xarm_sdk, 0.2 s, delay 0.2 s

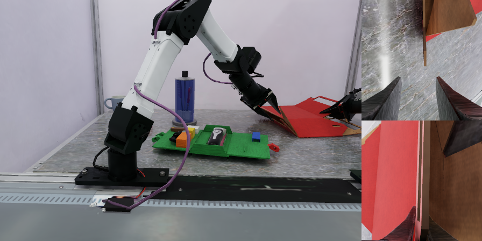R 515 -369 49, 79 57 -23, 6 -45 -89, 2. L 349 -119 78, 31 -65 -69, 8 -71 70, 29. Camera -551 157 300, 96 4 -26, 4 -100 0
right.set_servo_cartesian([515.4, -368.7, 48.9, -104.7, -23.1, -48.6])
right.set_gripper_position(24)
left.set_servo_cartesian([349.3, -119.5, 78.1, 134.5, -9.4, 16.3])
left.set_gripper_position(290)

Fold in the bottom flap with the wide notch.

right.set_gripper_position(0)
left.set_servo_cartesian([352.3, -142.5, 62.5, 134.7, -9.5, 17.5])
left.set_gripper_position(296)
